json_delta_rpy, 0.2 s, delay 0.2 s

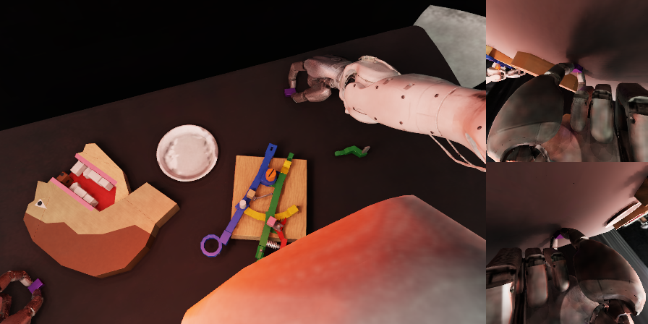R 601 -232 11, 16 46 -87, -93 38 3, 14, tips -49 -82 194, -47 -104 195, -28 -77 96, -8 -81 89, 9 -88 81. L 382 425 12, 31 -40 -86, 87 48 9, 12, tips -49 82 191, -48 104 192, -29 79 95, -10 81 92, 9 87 82. Camera 186 62 801, 34 -14 -93, -37 -93 0

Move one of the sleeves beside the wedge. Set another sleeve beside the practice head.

{"right": {"position": {"x": 0.1, "y": 0.3, "z": 4.5}, "rotation": {"roll": 0.3, "pitch": -0.3, "yaw": 0.1}, "grip": 0.00}, "left": {"position": {"x": -0.2, "y": 0.6, "z": 0.7}, "rotation": {"roll": 0.0, "pitch": -0.1, "yaw": -0.2}, "grip": 0.00}}
